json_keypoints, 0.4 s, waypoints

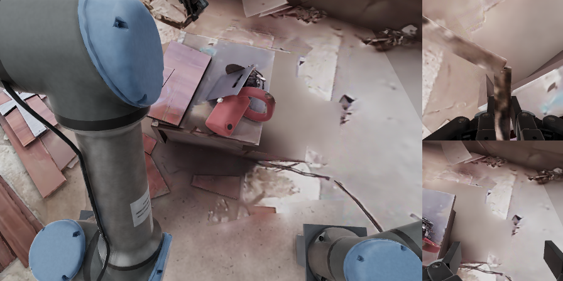R 373 -358 639, 50 2 -86, 3 -100 -1, 87. L 699 117 266, -1 -1 -100, -65 -76 1, 18. Camera 74 -4 959, 29 5 -96, 6 -100 -4
{"right": {"points": [312.3, -361.0, 742.9, 371.0, -305.0, 639.6, 374.3, -411.9, 638.9]}, "left": {"points": [700.0, 117.6, 386.1, 686.5, 102.2, 266.3, 711.6, 131.4, 265.9]}}

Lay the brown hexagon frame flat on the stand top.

{"right": {"points": [312.3, -361.0, 743.0, 371.0, -304.6, 639.7, 374.4, -412.2, 639.0]}, "left": {"points": [623.1, -29.6, 384.5, 616.0, -37.8, 264.6, 629.5, -23.0, 264.5]}}
